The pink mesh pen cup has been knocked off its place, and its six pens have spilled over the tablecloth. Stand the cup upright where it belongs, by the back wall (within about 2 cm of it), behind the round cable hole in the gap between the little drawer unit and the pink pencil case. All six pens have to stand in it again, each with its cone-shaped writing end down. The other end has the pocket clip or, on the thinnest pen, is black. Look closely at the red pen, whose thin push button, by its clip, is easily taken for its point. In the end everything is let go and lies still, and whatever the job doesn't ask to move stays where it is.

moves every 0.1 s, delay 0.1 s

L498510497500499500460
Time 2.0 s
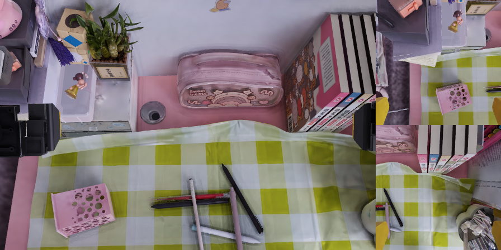C567 R572631307496590543600504502094 L435627307499588548600500501094

L495520495500498500460
L491531490500496500460
L488533486501494500471
L488530485501494500483
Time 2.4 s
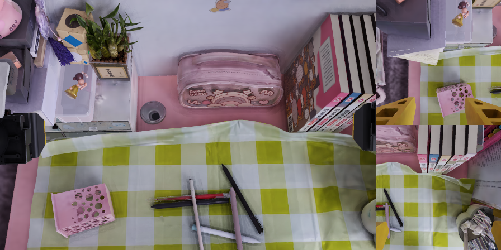C567 R572631307496590543600504502094 L434636306499588547600500503037

L490527486499491497500
L490526488498488493500
L492521491496485489500
L494516492495483486500
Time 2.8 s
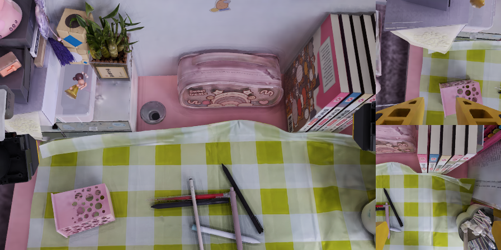C567 R572631307496590543600504502094 L430646301497590544599497513027

L497513495494482483500
L498516494491481481500
L499515496491480481500
L499511497493480482500
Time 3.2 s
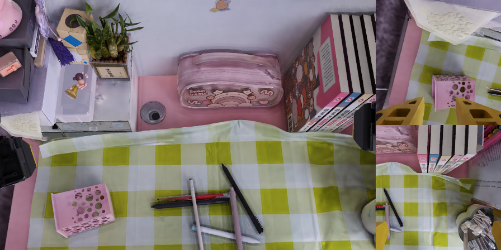C567 R572631307496590543600504502094 L428652299504593535594484531027

L499508498494479483500
L499507498493479483500
L499507498493479483500
L498506499493479483500
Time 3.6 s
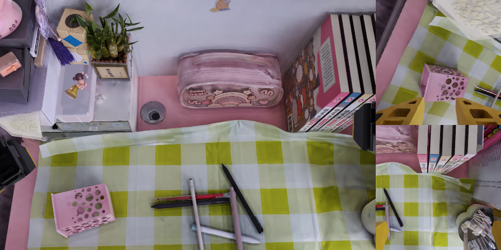C567 R572631307496590543600504502094 L427657296514595527582474552027

L498505500494479484500
L498505500493478484500
L498505501493478485500
L498505500493478485500
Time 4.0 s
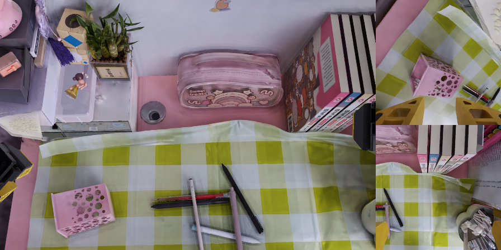C567 R572631307496590543600504502094 L426661295524595521564468570027

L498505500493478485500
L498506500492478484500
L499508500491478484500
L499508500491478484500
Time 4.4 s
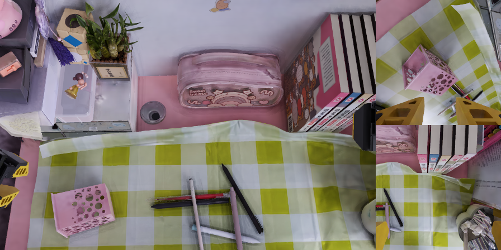C567 R572631307496590543600504502094 L426665294533593518543468584027

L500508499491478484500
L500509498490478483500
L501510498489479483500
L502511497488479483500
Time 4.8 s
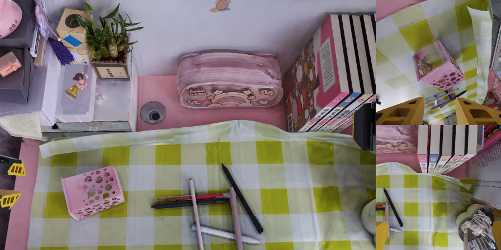C567 R572631307496590543600504502094 L425668293543589517520472594027

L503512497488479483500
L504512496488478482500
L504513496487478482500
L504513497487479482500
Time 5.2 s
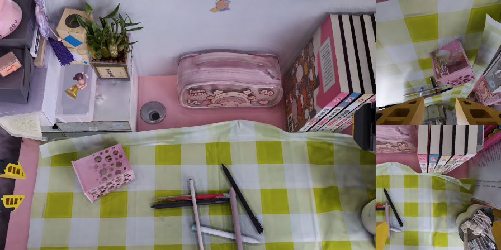C567 R572631307496590543600504502094 L425672292553583516497482598027

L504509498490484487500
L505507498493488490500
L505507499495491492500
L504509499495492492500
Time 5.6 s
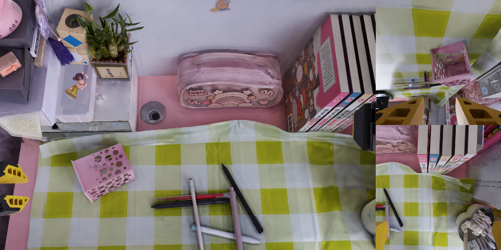C567 R572631307496590543600504502094 L426675291559579516483493598027

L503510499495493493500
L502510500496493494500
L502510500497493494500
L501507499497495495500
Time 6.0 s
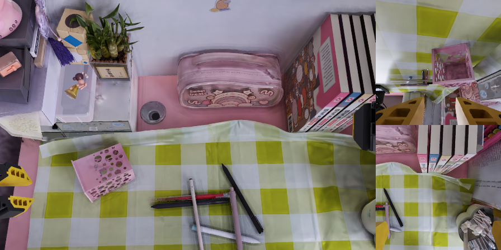C567 R572631307496590543600504502094 L427678291562577516478498597027

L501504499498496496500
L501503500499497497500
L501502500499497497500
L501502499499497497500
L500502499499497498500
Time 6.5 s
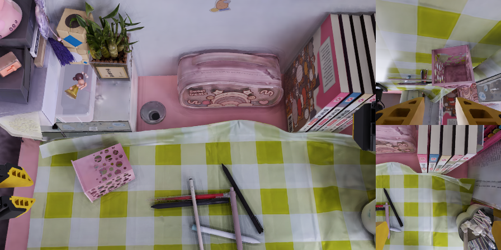C567 R572631307496590543600504502094 L427679291563576516476500597027

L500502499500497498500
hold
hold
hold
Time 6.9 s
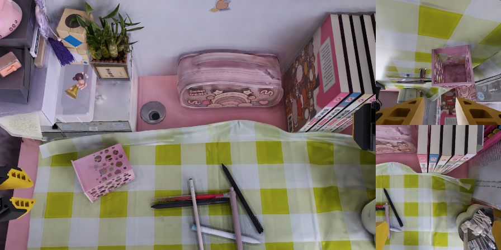C567 R572631307496590543600504502094 L427679291564574517474500596027

hold
L511503500501498500500
L522506500502497499500
L533509499502491499500
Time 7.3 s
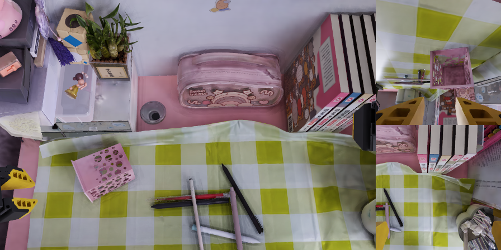C567 R572631307496590543600504502094 L428682290565574519472500596027

L538509501502486500500
L540510502500483499500
L541513502498483497500
L538515503497487496500
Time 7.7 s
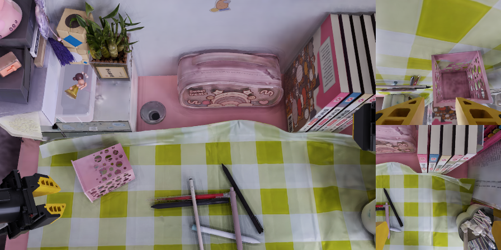C567 R572631307496590543600504502094 L440689291560574529461495592027

L534514503496492495500
L523508502496495496500
L516509500495496496500
L512511500495498498500
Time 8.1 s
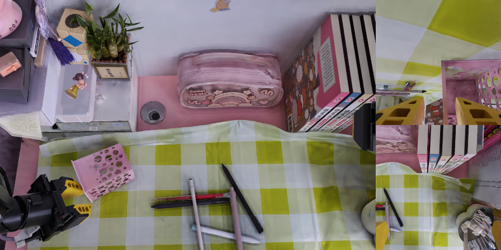C567 R572631307496590543600504502094 L449695291560574532454500589027

L511512500494500498500
L510512499495500498500
L509510501497500500500
L507506500
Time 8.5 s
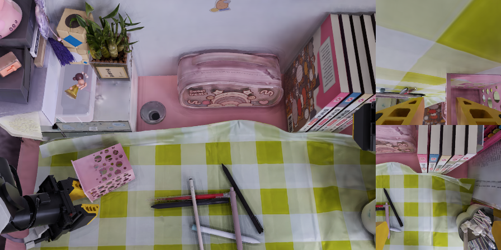C567 R572631307496590543600504502094 L452699292561573530452504588027

L505503499
L503501499
L498496504501501503500
L494491508503500504500
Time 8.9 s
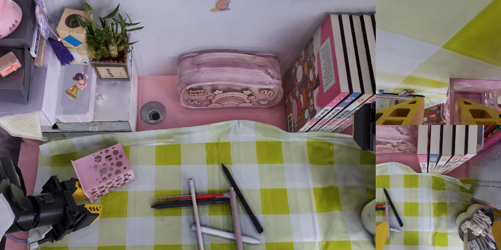C567 R572631307496590543600504502094 L452700292561574529451506587027

L494491508504500504500
L494491509504500504500
L495491509504501504473
L495491508504501504473
L495491509504501504493
L495492508504501504500
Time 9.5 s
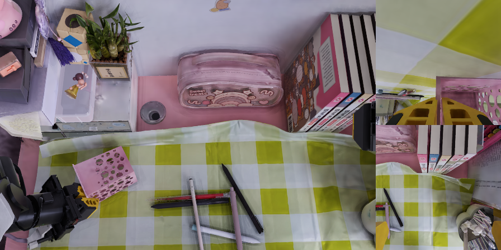C567 R572631307496590543600504502094 L452699292560574530451505587002

L496493507503501503500
L498494505
L500497502
L501498500
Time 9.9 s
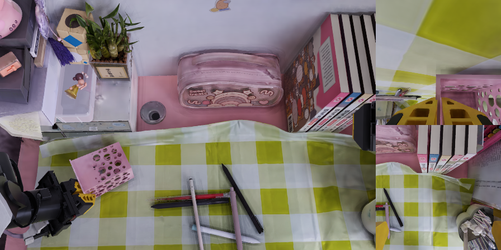C567 R572631307496590543600504502094 L451698294558575531451501587001

hold
hold
hold
hold
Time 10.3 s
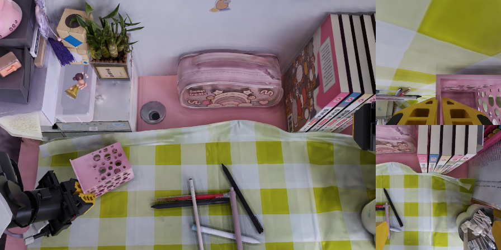C567 R572631307496590543600504502094 L451697294558575531451501587001

L501500492500499499500
L501499484500497499500
L501500480499497499500
L501504476498496498500
L501507477498496498500
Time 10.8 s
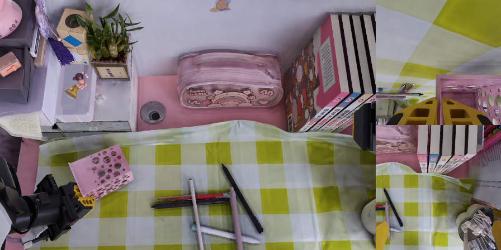C567 R572631307496590543600504502094 L451696291557575533450499587001

L501507477498497498500
L502507477498497498500
L502508478498497498500
L502508479498497498500
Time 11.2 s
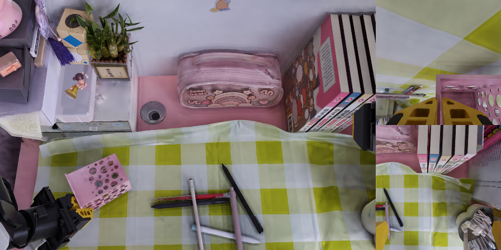C567 R572631307496590543600504502094 L450696286556575535447500585001

L502509481498498498500
L502508485
L503507489
L502505495
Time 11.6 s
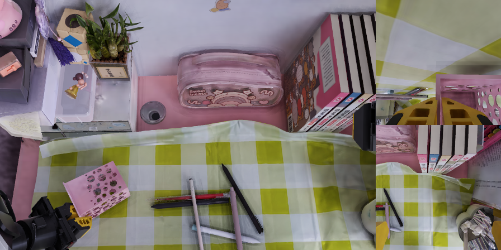C567 R572631307496590543600504502094 L450696283555575536446499584001

L501504499499500499500
L501504499499500498526
L501504499499500498526
L501504498499500498516
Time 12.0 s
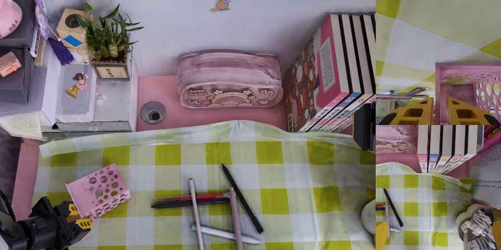C567 R572631307496590543600504502094 L450696283556575536447499585018

L501504499
L501504499
L501504499
L495496500500499500500
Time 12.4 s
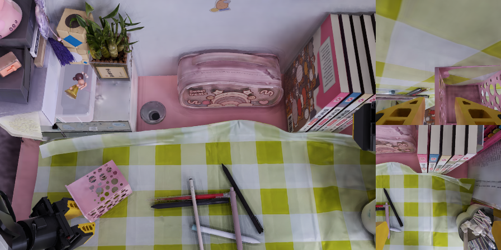C567 R572631307496590543600504502094 L450697282556575535447500585026

L488488502502498502500
L483485500502498504500
L482486497502499505500
L482489496499501503500
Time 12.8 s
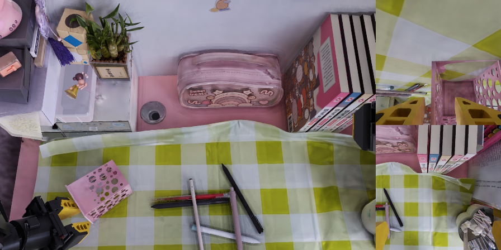C567 R572631307496590543600504502094 L448694282556575536445501584026

L481491498497502501500
L478489506498503501500
L477487512499503502500
L481487517501504502500
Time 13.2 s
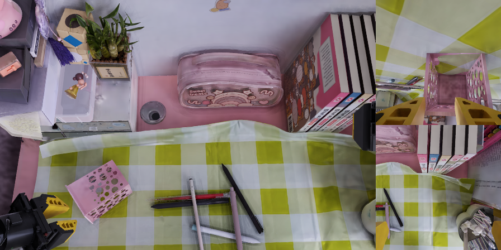C567 R572631307496590543600504502094 L442689283557575534446503584026

L487490517500504502500
L493493514499504501500
L497495510499503500500
L498497509
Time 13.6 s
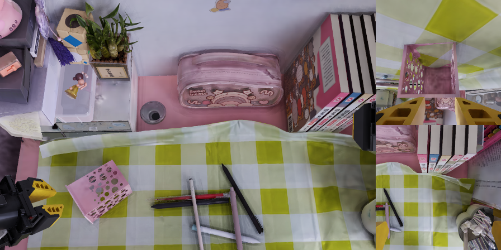C567 R572631307496590543600504502094 L437685289557575534449501586026

L497499507
L497498507
L498498507499500500500
L498498507
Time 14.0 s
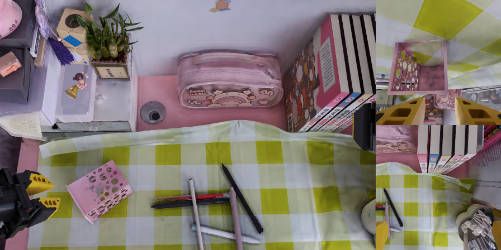C567 R572631307496590543600504502094 L436684292558575533450500587026

L498499508
L498499507499499499500
L499500504
L500500502
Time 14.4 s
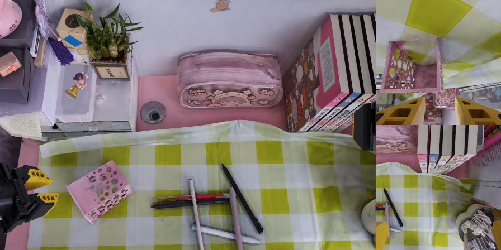C567 R572631307496590543600504502094 L435684294558575533451500587026

hold
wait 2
L505508500501497499500
L510515498502495499500
L519525497500494497500
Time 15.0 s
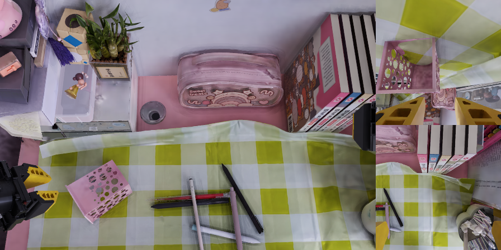C567 R572631307496590543600504502094 L435685295557574535449498586026

L525528497498494497500
L524528497495495495500
L522528494491496494500
L516523494492497495500
